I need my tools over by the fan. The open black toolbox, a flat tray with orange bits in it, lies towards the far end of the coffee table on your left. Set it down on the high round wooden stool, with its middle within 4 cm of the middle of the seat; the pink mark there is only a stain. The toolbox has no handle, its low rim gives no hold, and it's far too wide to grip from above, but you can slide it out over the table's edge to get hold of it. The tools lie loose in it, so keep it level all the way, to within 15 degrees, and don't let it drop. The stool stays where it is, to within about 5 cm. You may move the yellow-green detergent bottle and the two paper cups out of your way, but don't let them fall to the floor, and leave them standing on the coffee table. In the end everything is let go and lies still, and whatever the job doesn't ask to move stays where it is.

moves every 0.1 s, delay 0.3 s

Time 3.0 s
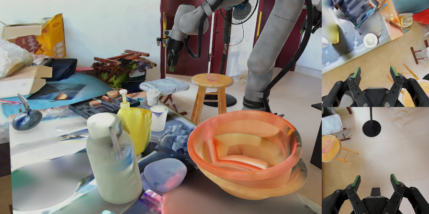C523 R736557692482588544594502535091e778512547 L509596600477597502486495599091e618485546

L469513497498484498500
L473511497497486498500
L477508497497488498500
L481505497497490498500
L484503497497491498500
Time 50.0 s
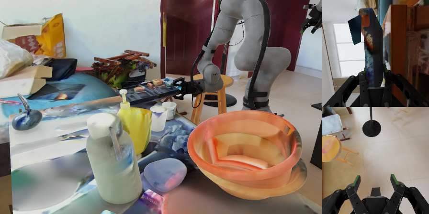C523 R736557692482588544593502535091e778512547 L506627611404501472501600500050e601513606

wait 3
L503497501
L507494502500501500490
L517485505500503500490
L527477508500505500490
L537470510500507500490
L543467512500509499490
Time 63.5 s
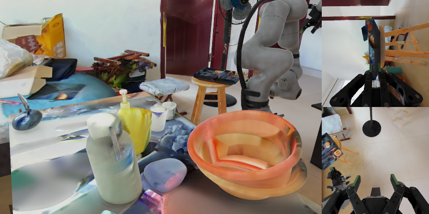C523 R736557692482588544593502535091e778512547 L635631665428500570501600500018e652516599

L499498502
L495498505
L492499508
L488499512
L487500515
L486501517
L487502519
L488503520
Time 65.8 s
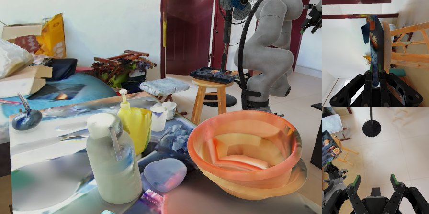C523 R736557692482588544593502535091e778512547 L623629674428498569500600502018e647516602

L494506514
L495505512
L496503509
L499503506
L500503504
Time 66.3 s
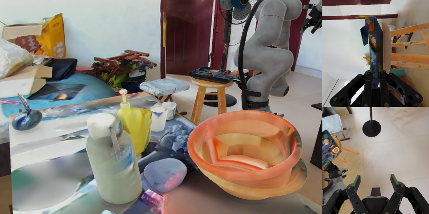C523 R736557692482588544593502535091e778512547 L621630676428499570500600501018e646515602

L500503504
L501503504
L501503504
L501503504
L500503504
L500503504
L500503503
L500503503
L500503503
L500502503
L500502502
L500502501
hold
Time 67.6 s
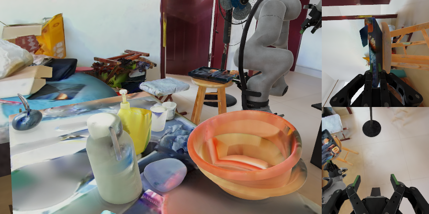C523 R736557692482588544593502535091e778512547 L621630678428500570500600500018e645516602

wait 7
L503499498500499500509
L506497495500499500509
L513491487501499500534
L519487480501500500527
L521485478501500500524
L522481474501499501540
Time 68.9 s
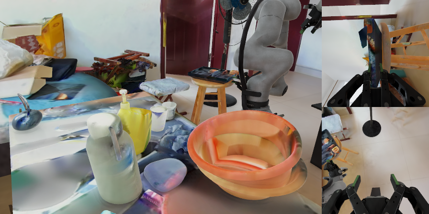C523 R736557692482588544593502535091e778512547 L621630678428500570500600499029e645516603

L519478473501499501532
L516477473501499502524
L514477474502499502515
L511478476502499502506
L510479477
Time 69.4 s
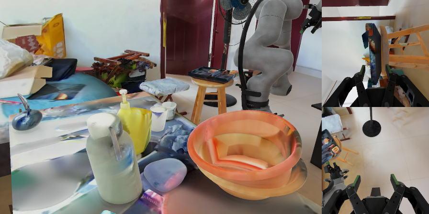C523 R736557692482588544593502535091e778512547 L626630676429502570502600499072e647515601

L509480478502499502509
L509480477502499502509
L509480477502499502507
L508481479
L506482481
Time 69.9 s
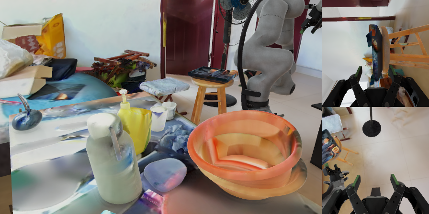C523 R736557692482588544593502535091e778512547 L629628673429502570502600499088e647513599

L504483483501498502500
L503484483501498502500
L503485483
L504485484
L504486484
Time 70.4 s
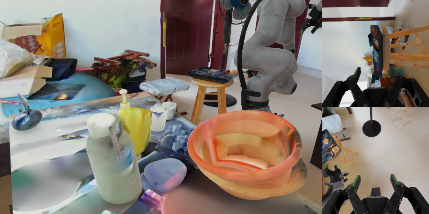C523 R736557692482588544593502535091e778512547 L631626672429502570502600499091e648512598

L504486484
L504486484
L504486484
L504486484
L504487486
L503490490
L501494495
L499498498
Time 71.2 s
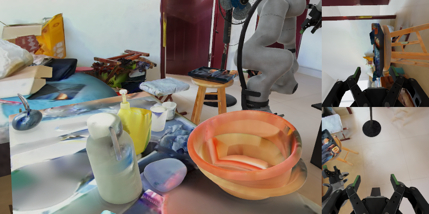C523 R736557692482588544593502535091e778512547 L631625670428501569501600499091e648511597

L498500501
L498502502
L499502502
L499502502
L499502502
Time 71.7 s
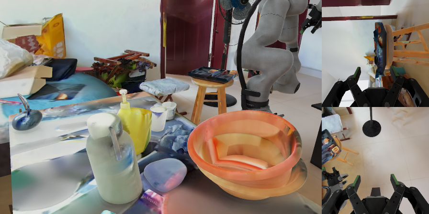C523 R736557692482588544593502535091e778512547 L632622667428500570500600500091e648509595

L499502502
L499503502
L499503502
L499503502
L499503502
L499503502
L499503502
L499503502
L499503502
L499502502
L499502502
L500502502
L501502502
L501502502
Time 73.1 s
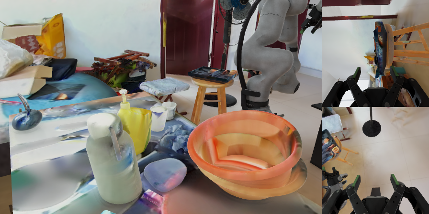C523 R736557692482588544593502535091e778512547 L631622667428500569500600500091e648509595

done
